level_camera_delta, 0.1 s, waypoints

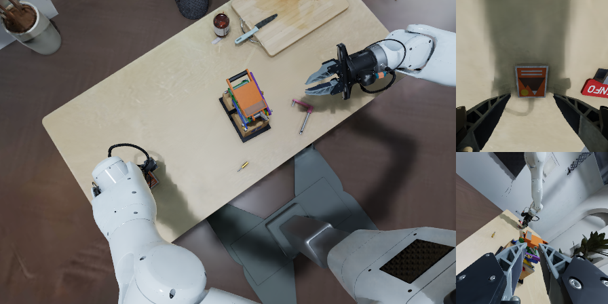R 213 673 288, -93 15 -34, -34 -70 63, 18. L -283 881 73, -11 98 14, -79 0 -62, 77. Camera 903, 0 99 17, 100 0 0

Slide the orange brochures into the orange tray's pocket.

R500500500499500499499 L499510501500500500501
